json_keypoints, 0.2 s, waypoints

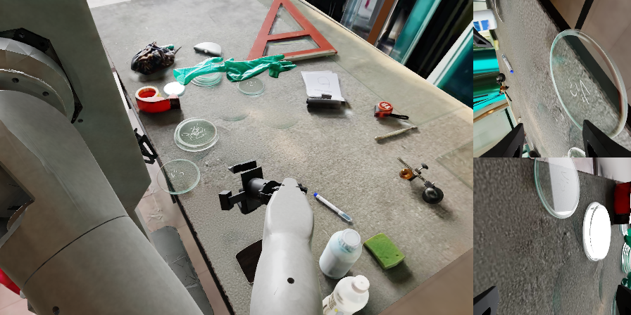R 351 -88 114, -23 79 -57, 12 60 79, 89. L 176 148 78, 55 -69 -47, -19 45 -87, 44. Camera 118 -528 804, 31 57 -76, 88 -47 0
{"right": {"points": [378.5, -182.7, 181.4, 344.5, -120.1, 70.5, 358.0, -54.9, 156.5]}, "left": {"points": [110.4, 230.8, 134.6, 170.1, 162.6, 49.6, 182.2, 133.5, 105.8]}}

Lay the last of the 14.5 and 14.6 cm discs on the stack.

{"right": {"points": [377.7, -183.0, 179.6, 343.1, -121.1, 68.3, 357.1, -55.0, 154.9]}, "left": {"points": [93.6, 241.0, 123.5, 156.9, 168.2, 45.7, 169.5, 145.4, 102.0]}}
